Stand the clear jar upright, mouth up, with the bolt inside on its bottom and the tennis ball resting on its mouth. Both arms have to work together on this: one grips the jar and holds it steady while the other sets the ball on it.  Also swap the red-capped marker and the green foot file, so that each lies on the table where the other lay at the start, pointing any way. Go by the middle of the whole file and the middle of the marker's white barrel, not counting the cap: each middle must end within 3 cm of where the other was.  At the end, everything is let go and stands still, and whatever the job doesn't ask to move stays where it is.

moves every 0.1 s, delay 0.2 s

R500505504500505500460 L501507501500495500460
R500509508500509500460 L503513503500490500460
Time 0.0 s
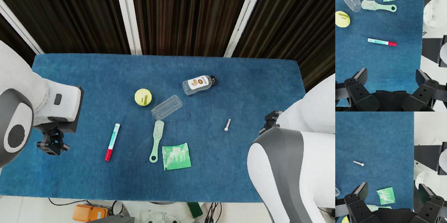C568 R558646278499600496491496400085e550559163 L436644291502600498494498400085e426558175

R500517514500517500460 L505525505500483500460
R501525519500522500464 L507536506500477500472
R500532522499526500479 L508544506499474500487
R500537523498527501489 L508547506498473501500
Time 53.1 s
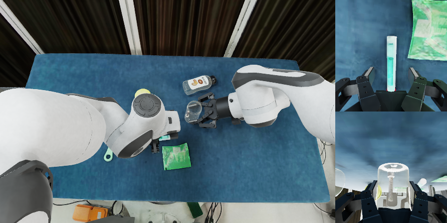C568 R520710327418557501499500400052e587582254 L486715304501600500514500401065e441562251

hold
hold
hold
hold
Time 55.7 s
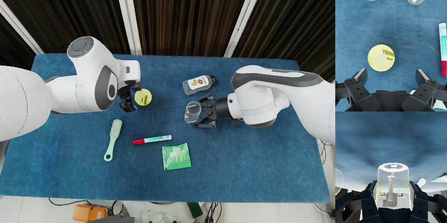C568 R520710326418557501499500400052e586582254 L468695339526596504508502400085e425561250

L506505513498499493500
L506505513497499493500
L506505513497499493500
L506506512497500494500
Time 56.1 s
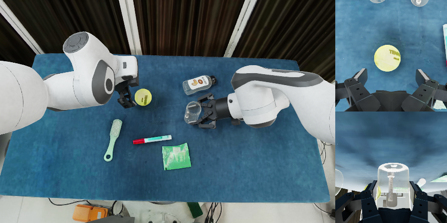C568 R520710326418557501499500400052e586582254 L468695342529596505507503400085e424563252

L507507510497500494500
L508507508497499495500
L509508506498499495500
L509507505498499496500
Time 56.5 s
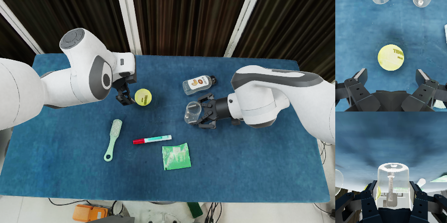C568 R520710326418557501499500400052e586582254 L467694344531595504507502400085e423563253

L508507504498499496500
L508507504498499496500
L507507504498499496500
L505506503498500497500
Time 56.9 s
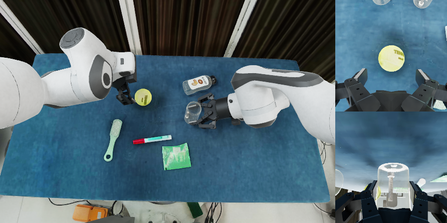C568 R520710326418557501499500400052e586582254 L467694345532595504507502400085e422564254

L503503502
hold
hold
L499497499
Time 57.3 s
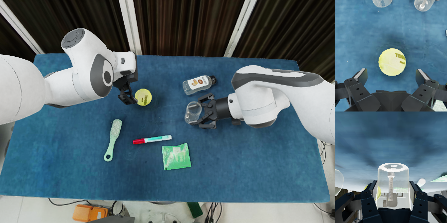C568 R520710326418557501499500400052e586582254 L469696345535594502508499400085e421566257

L498498498
L498498498
L498498498
L498498498
L498498498
L498498498
L498498498
L501504498
L503510498
L506519498
L510528498
L510527500
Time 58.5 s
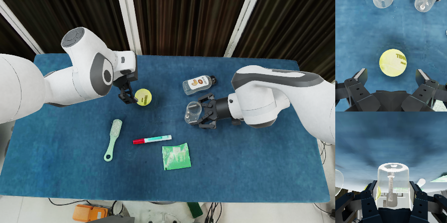C568 R520710326418557501499500400052e586582254 L469696346535594502507499400085e421566257

L510531502
L509531504
L507530505
L506526506
